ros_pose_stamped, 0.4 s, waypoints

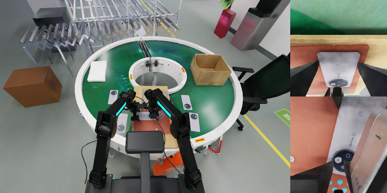R 413 -52 86, 0 0 -100, 97 26 0, 20. L 427 48 71, 1 -42 -91, 100 1 0, 74. Camera -104 27 922, 64 -2 -76, -1 -100 2
right_pose: {position: {x: 0.4127, y: -0.0518, z: 0.0865}, orientation: {x: 0.608, y: 0.794, z: -0.002, w: 0.000}}
right_gripper: {position: 0.0202}
left_pose: {position: {x: 0.4266, y: 0.0483, z: 0.0713}, orientation: {x: 0.686, y: 0.694, z: -0.153, w: 0.155}}
left_gripper: {position: 0.0736}

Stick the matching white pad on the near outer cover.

right_pose: {position: {x: 0.4125, y: -0.0519, z: 0.0850}, orientation: {x: 0.608, y: 0.794, z: -0.001, w: 0.000}}
right_gripper: {position: 0.0008}
left_pose: {position: {x: 0.4266, y: 0.0483, z: 0.0712}, orientation: {x: 0.686, y: 0.694, z: -0.153, w: 0.154}}
left_gripper: {position: 0.0583}
